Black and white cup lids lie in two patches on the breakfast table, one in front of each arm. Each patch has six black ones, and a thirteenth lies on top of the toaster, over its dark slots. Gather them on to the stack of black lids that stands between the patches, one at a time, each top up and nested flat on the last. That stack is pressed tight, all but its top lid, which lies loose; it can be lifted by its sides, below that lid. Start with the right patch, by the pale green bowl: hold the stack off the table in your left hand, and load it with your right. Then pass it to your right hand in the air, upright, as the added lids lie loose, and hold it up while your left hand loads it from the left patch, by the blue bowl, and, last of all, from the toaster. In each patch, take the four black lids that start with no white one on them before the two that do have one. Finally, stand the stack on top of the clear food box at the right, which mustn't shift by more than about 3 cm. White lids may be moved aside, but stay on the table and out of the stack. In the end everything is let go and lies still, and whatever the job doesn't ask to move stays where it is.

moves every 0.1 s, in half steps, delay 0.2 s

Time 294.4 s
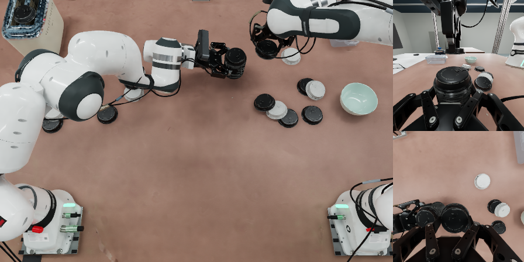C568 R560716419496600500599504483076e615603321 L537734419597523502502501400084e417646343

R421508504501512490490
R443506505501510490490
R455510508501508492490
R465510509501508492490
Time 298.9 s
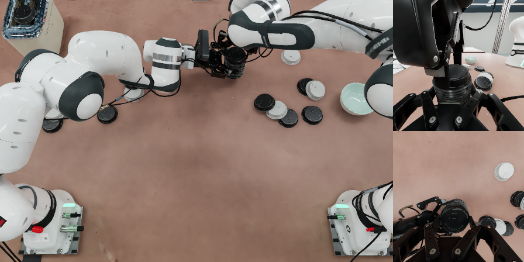C568 R533725419500600500597499475085e602615330 L537734419597523502502501400084e417646343

R517444489
R534452475498502500500
R551462464
R573476448496506500500
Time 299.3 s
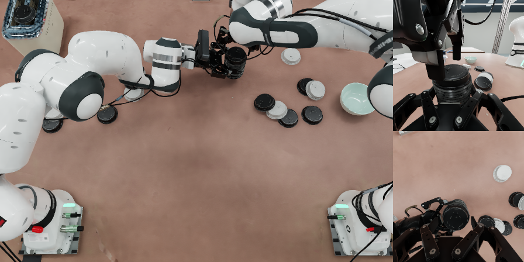C568 R533720420500600501597500475089e603613328 L537734419597523502501501400084e417646343

R586482437496506500500
R594486432496508502500
R575486440498506504500
R573490438498506504500
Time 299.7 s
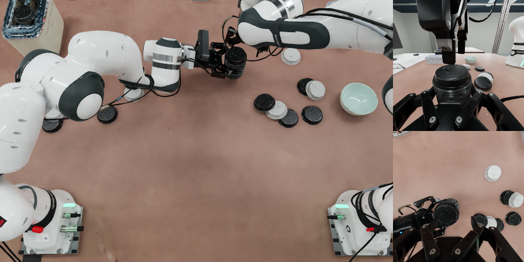C568 R540718416502600501596499473089e606609325 L537734419597523502501501400084e417646343

R574492436498508506500
R580496434496508506500
R584502433496508506500
R586508433498508506500
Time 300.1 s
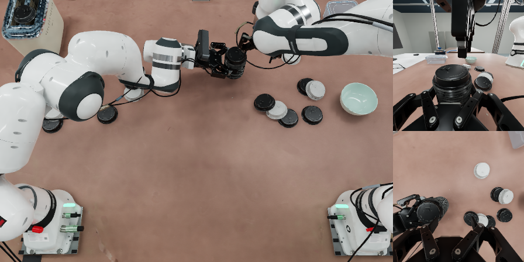C568 R553719409503600501595498470089e612602317 L537734419597523502501501400084e417646343

R582510435498506506500
R580518434498506506500
R578524434498506506500
R573530438497506508500
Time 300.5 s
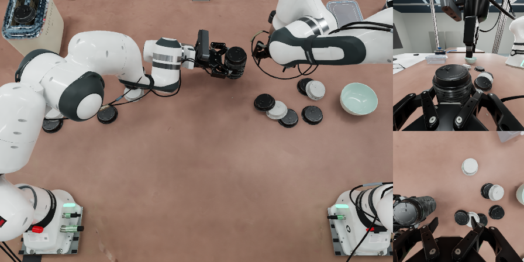C568 R564721403503600501594497466089e616598312 L537734419597523502501501400084e417646343

R573534440497506508500
R573536442497506508500
R573536444498506506500
R554522454500504506500
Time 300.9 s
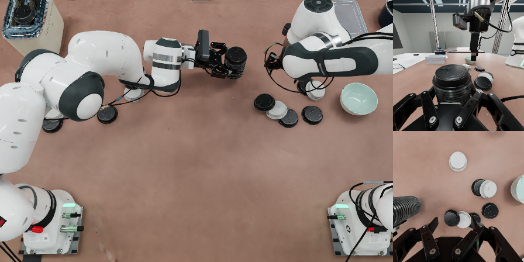C568 R576729395503600501592498461089e620596307 L537734419597523502501501400084e417646343

R554522454500504506500
R556524454500504506500
R564530451500504506500
R554522458500504506500
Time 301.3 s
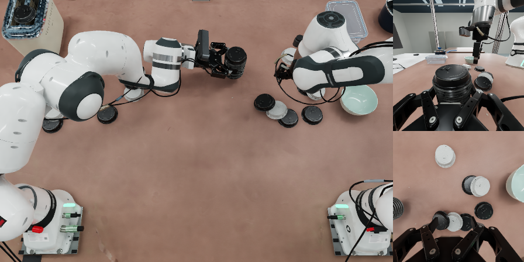C568 R585736389503600500591498458089e623595306 L537734419597523502501501400084e417646343

R556524458500504506500
R558526457500506504500
R562528455500506504500
R553522460500504504500
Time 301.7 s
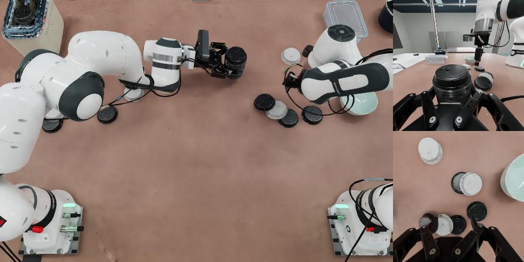C568 R594742384502600500590498456089e624594305 L537734419597523502501501400084e417646343

R549518466
R543514471500502504500
R538512475
R532510479
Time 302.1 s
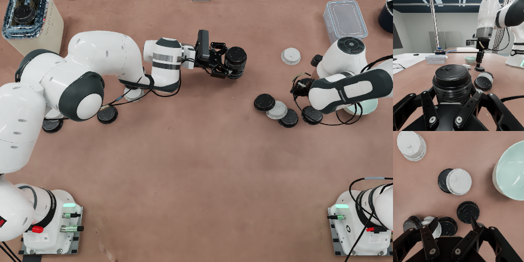C568 R602748378502600500588498453089e625594306 L537734419597523502501501400084e417646343

R528508480500502504500
R523506484
R519504488
R519504490
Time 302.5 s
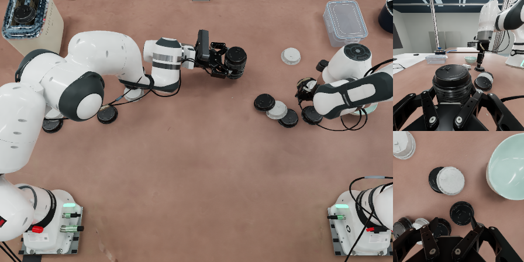C568 R606751375502600500588498452089e626594306 L537734419597523502501501400084e417646343

R517504489
R519506490
R515504493
R510502495
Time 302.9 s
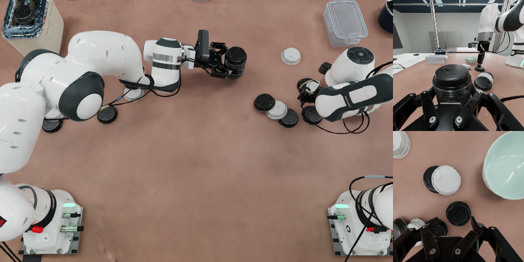C568 R609752374502600500588499452089e626594306 L537734419597523502501501400084e417646343

R508500499
R506498499
R506498500
R506498500
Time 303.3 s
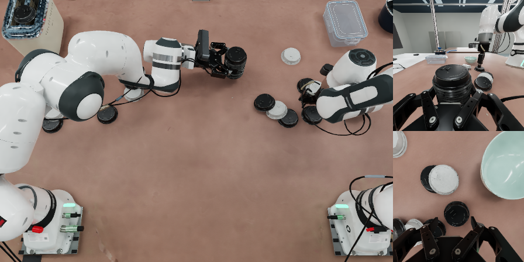C568 R610752373502600500588499452089e627594306 L537734419597523502501501400084e417646343

R504498500
hold
hold
R496498498
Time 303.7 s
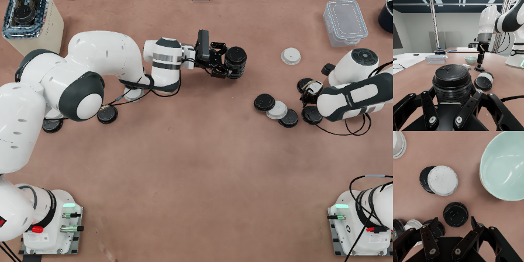C568 R611752373501600500588499452089e627594306 L537734419597523502501501400084e417646343

R496498498
R498498498
hold
hold
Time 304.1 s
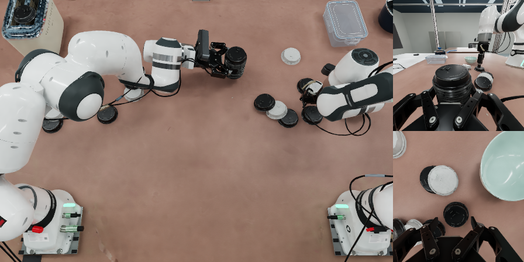C568 R610752373501600500588500452089e627594306 L537734419597523502501501400084e417646343

hold
R502510498
R502524498
R502534500
R502542502
R502540504
R500534504
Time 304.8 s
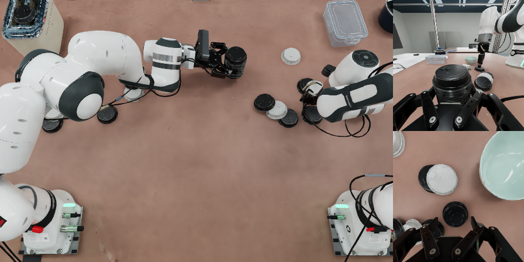C568 R611753373500600500588500452089e627595306 L537734419597523502502501400084e417646343

R500524506
R499516508
R499512510
R497512510
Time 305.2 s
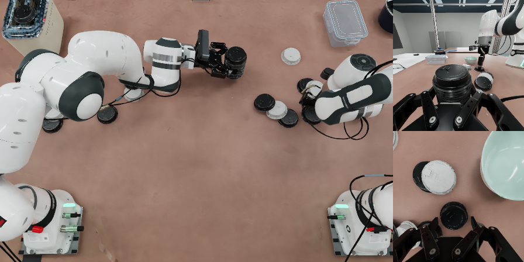C568 R611757372500600500588500452089e626596310 L537734419597523502502501400084e417646343

R497512510
R497510508
R500508506498502500460
R500502504500502500460
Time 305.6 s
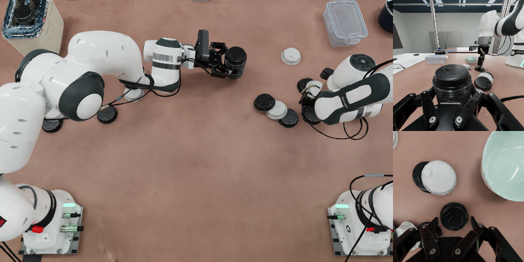C568 R611757372500600500588500452089e625596311 L537734419597523502502501400084e417646343

R500500502500502500460
R500498500500500500460
R500478498500500500460
R500456498500500500460
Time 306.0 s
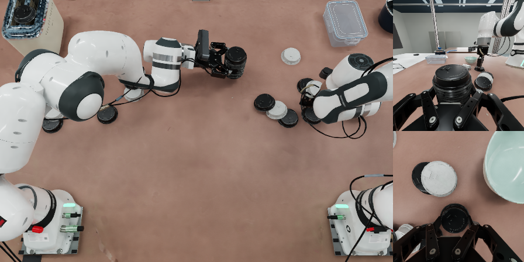C568 R611758373500600500587500452074e625597312 L537734419597523502502501400084e417646343

R494432500
R490412501500502500490
R475394508500506500490
R461388513500508500490
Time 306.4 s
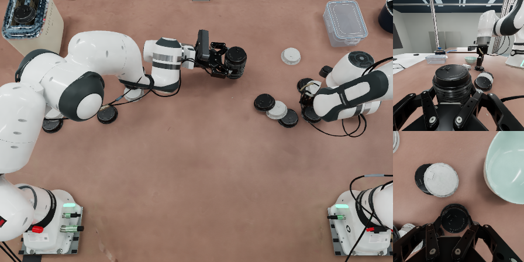C568 R610757374500600500588500452074e625597312 L537734419597523502502501400084e417646343

R436392523500510498490
R417398533500512496490
R413414537500512496490
R417428537500512496490
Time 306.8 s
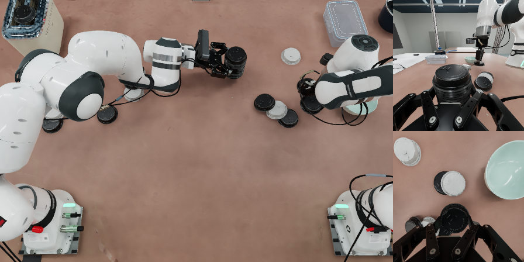C568 R604743379498600499586501449074e627593302 L537734419597523502502501400084e417646343

R427438538500510494490
R452456526500508494490
R452460528499510494490
R449462532499510494490
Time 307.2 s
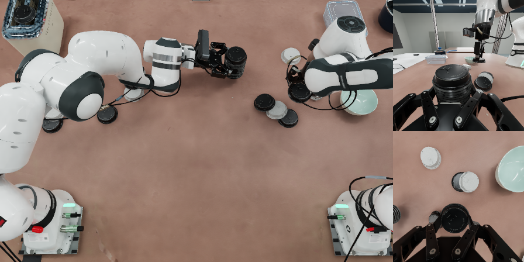C568 R590733385497600500584502446074e626593299 L537734419597523502502501400084e417646343

R439460539499512494490
R449466534499510492490
R447466536499510492490
R447464538499510492490
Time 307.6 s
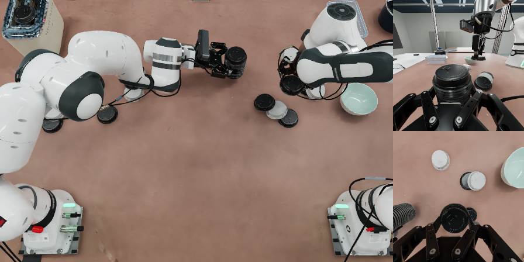C568 R582728389497600500582503443074e625593300 L537734419597523502502501400084e417646343

R440458543499510492490
R453464536501508492490
R449464538501510492490
R447466540501510492490
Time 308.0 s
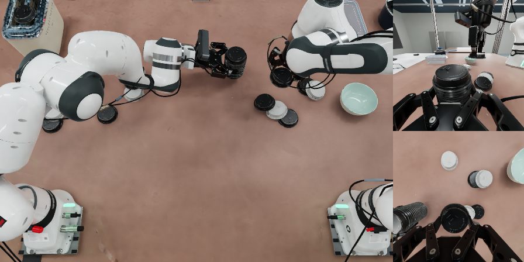C568 R571722395496600500580503440074e622594304 L537734419597523502502501400084e417646343

R438462545499512490490
R432464551499512490490
R425470554501512490490
R429478554501512492490
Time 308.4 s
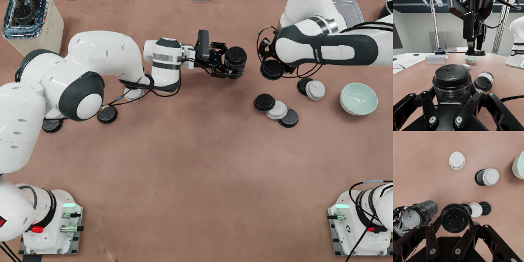C568 R563718399496600500579503438074e619596307 L537734419597523502502501400084e417646343

R429490556501512490490
R431498558501512490490
R433502557501512490490
R452502546501510490490
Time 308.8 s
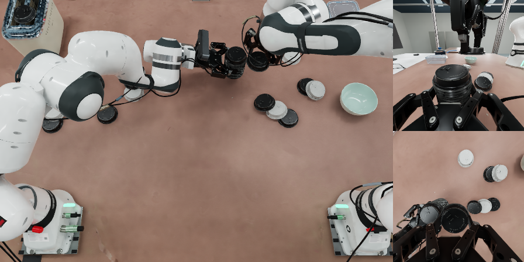C568 R550714406496600499576502435074e614600315 L537734419597523502502501400084e417646343

R460504541503510490490
R471504536503508490490
R475502530503508490490
R480500526503506490490
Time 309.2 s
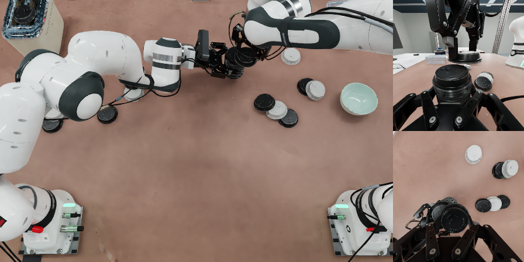C568 R540717412496600498574502433074e609606322 L537734419597523502502501400084e417646343

R484498523503506490490
R488498521503506488490
R492496519505506488490
R493494517505506490490
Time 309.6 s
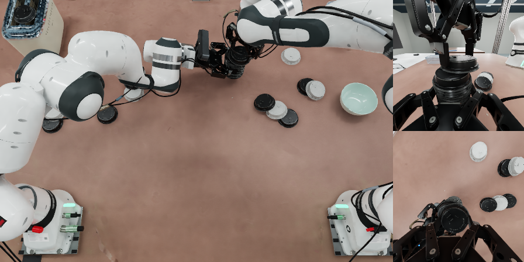C568 R535719415496600498574502432074e606610325 L537734419597523502502501400084e417646343

R495494518505506490490
R495494516505506490490
R501492514503506490490
R505492510503506488490
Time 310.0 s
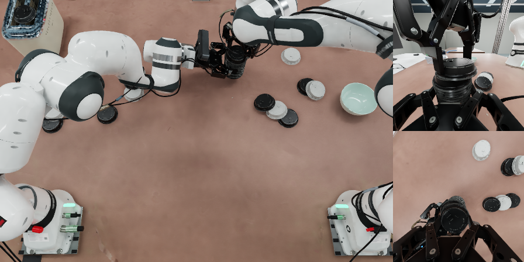C568 R533720417496600498574502432074e604612327 L537734419597523502502501400084e417646343

R507490509503506488490
R509490507505506490490
R510490505505504490490
R512490505505504490490
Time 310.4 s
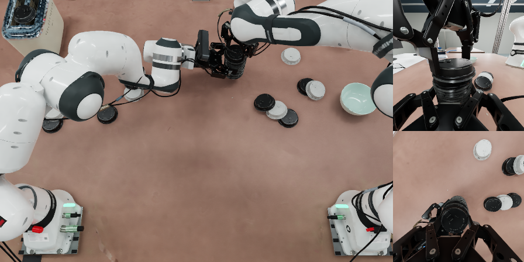C568 R532720417496600498573502432074e603613328 L537734419597523502502501400084e417646343

R510490503503504492490
R506490502502504494490
R506492502
R506496502
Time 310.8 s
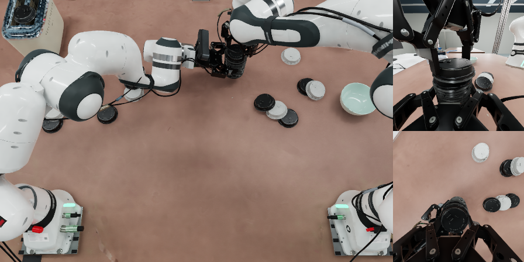C568 R532719418499600499572500431074e603613328 L537734420597523502502501400084e417646343

R504498500
hold
hold
hold
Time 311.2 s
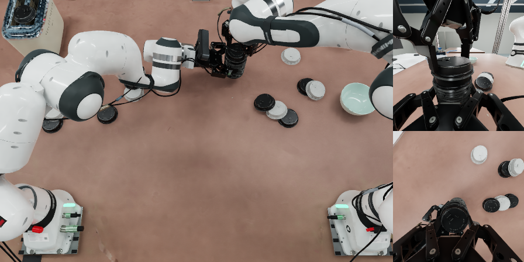C568 R533719418500600500572500430074e602613328 L537734420597523502502501400084e417646343

hold
R502508500
R502518502
R502526502
R502532502
R500530504
R500522504
R498514506
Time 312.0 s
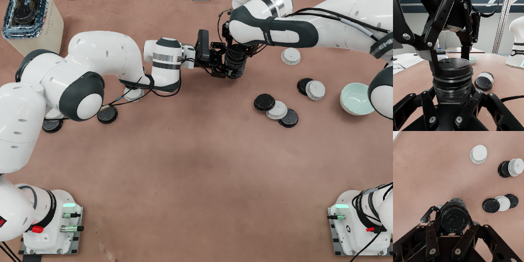C568 R533721418501600499571499430074e602614328 L537734420597523502502501400084e417646343

R498510506
R498508506
R498508506
R498508504
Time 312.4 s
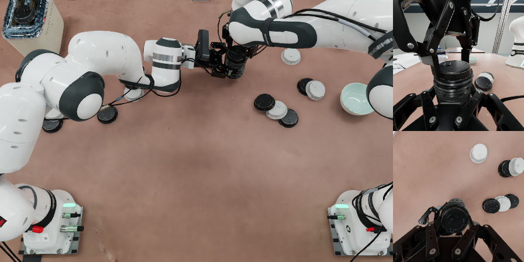C568 R534722418501600499571498430074e602614329 L537734420597523502502501400084e417646343

R500508502
R500504500500498500516
R500500500500498500516
R500480500500498500516
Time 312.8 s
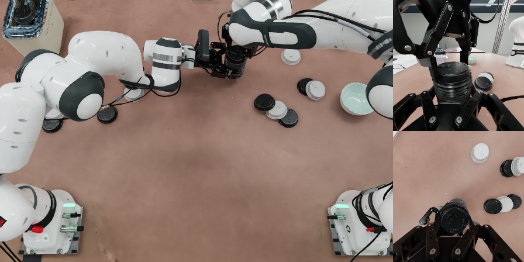C568 R533723419500600500571500430074e602614329 L537734420597523502502501400084e417646343

R502460498500498500511
R507450493500502500500
R511444485498506498500
R527450464497512494500
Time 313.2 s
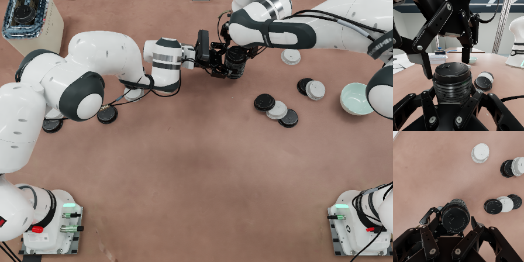C568 R533723419500600500572500430089e602614329 L537734419597523502502501400084e417646343

R540460449495520492500
R556474428495526490500
R567482413495530488500
R574486402497532486500
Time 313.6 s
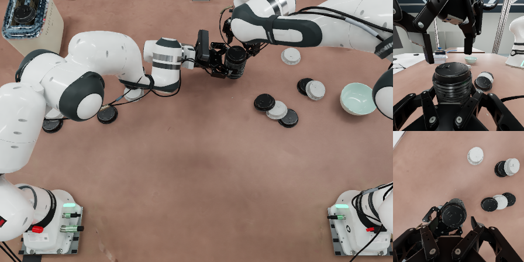C568 R535717417501600500568499427089e604611326 L537734419597523502502501400084e417646343

R563484417497526490500
R563488417499526490500
R565492417499528490500
R556496430499526492500
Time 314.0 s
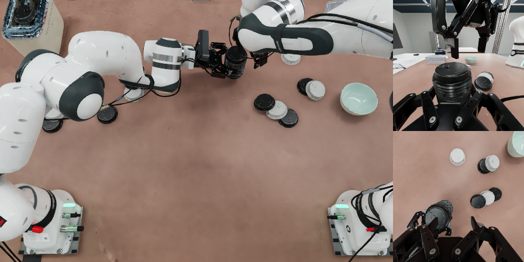C568 R543717407507600497557494418089e607606320 L537734419597523502502501400084e417646343

R554510430499526492500
R552522432501528490500
R549544436501530490500
R545560442499532488500
